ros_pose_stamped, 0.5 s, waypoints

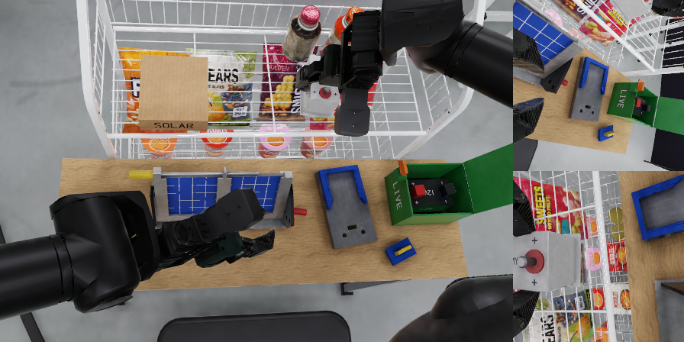R 562 -60 82, 22 -2 -98, 9 100 0, 60. L 295 68 78, 27 -70 -67, -93 -36 1, 32. Camera 133 204 854, 31 -15 -94, -5 -99 14
right_pose: {position: {x: 0.5619, y: -0.0603, z: 0.0818}, orientation: {x: 0.046, y: 0.993, z: -0.007, w: 0.111}}
right_gripper: {position: 0.0599}
left_pose: {position: {x: 0.2950, y: 0.0678, z: 0.0778}, orientation: {x: 0.755, y: -0.513, z: 0.335, w: 0.233}}
left_gripper: {position: 0.0317}

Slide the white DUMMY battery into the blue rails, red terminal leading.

right_pose: {position: {x: 0.4915, y: -0.1051, z: 0.0979}, orientation: {x: 0.280, y: 0.954, z: 0.103, w: 0.011}}
right_gripper: {position: 0.0398}
left_pose: {position: {x: 0.2949, y: 0.0677, z: 0.0780}, orientation: {x: 0.755, y: -0.514, z: 0.335, w: 0.233}}
left_gripper: {position: 0.0323}
